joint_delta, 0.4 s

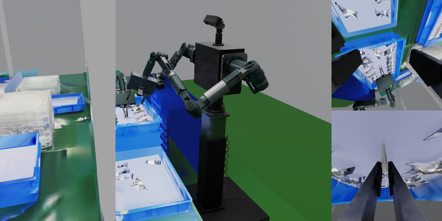R joints -65 61 84 -84 61 102 102, 508 -320 177, 2 50 -86, -100 2 -1, 9. L joints -143 -98 144 -94 -34 102 -149, 530 29 398, 31 -32 -90, 92 -13 36, 80. Camera 947 1675 949, -32 -88 -34, -94 34 0

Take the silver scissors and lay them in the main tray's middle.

R495504494513491487491491 L500500500500500500500501
